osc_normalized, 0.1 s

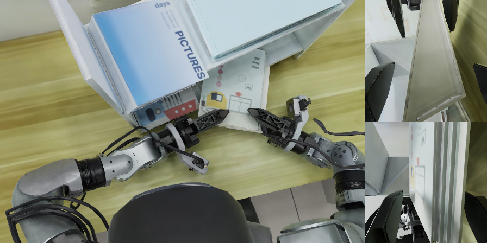R 223 -161 75, 63 77 4, 2 4 -100, 58. L 233 -94 82, 30 -94 -18, 9 22 -97, 80. Camera 119 0 712, 18 -4 -98, -19 -98 0

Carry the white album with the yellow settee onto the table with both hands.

[0.000, 0.000, 0.000, 0.000, 0.000, 0.000, -0.43, 0.000, 0.000, 0.000, 0.000, 0.000, 0.000, -0.99]
